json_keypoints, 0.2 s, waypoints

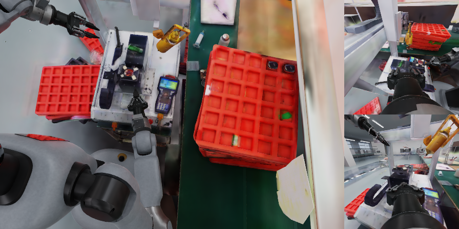R 426 -99 106, 85 41 -32, 43 -90 -1, 0. L 573 86 284, 23 -71 -67, -95 -32 1, 37. Camera 68 -357 1116, 27 5 -96, 24 -97 1
{"right": {"points": [324.1, -148.7, 144.7, 422.0, -90.3, 106.0, 430.6, -108.3, 105.7]}, "left": {"points": [545.9, 170.6, 364.1, 546.3, 77.0, 283.7, 600.6, 95.0, 283.3]}}

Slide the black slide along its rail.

{"right": {"points": [331.7, -150.1, 150.2, 430.7, -92.2, 113.7, 439.3, -110.3, 113.6]}, "left": {"points": [545.6, 170.5, 364.0, 546.7, 77.0, 283.8, 599.8, 94.6, 283.4]}}
